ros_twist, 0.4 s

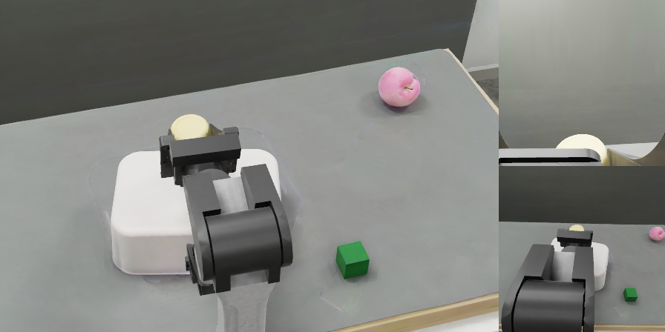R 354 -159 194, 87 -40 27, -41 -91 -2, 58. Camera -399 288 971, 58 -43 -70, -60 -80 0

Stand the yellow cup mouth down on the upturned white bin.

twist: {linear: {x: 0.001, y: 0.001, z: -0.033}, angular: {x: 0.03, y: 0.08, z: 0.01}}
gripper: {position: 0.045}
